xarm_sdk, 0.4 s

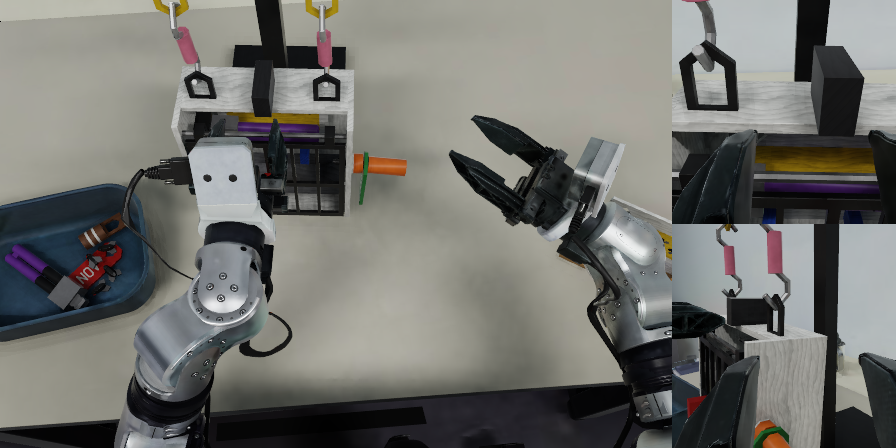R 349 -137 241, 56 79 27, 82 -57 -1, 39. L 379 66 235, 99 -10 -8, -10 -100 1, 43. Camera 64 3 709, 41 -2 -91, -6 -100 0
right.set_servo_cartesian([349.3, -137.4, 241.3, -3.2, -74.5, -122.0])
right.set_gripper_position(419)
left.set_servo_cartesian([378.6, 66.2, 235.4, 176.3, -85.4, -1.9])
left.set_gripper_position(461)

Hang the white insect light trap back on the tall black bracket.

right.set_servo_cartesian([349.3, -137.2, 241.1, -3.2, -74.5, -121.9])
right.set_gripper_position(427)
left.set_servo_cartesian([332.5, 112.6, 232.5, 165.8, -85.4, 2.2])
left.set_gripper_position(469)
